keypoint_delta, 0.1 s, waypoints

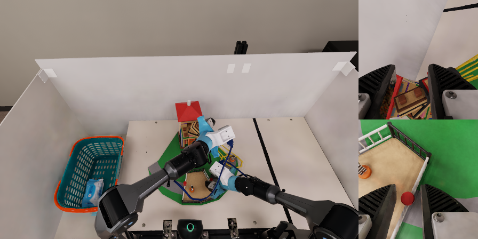R 135 852 321, -45 80 39, 66 0 75, 30. L 138 626 453, 40 50 77, 38 67 -63, 39. Camera 905, -1 78 63, 100 1 0

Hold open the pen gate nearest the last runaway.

R499499500504500506498500497 L501500500500503497496497503
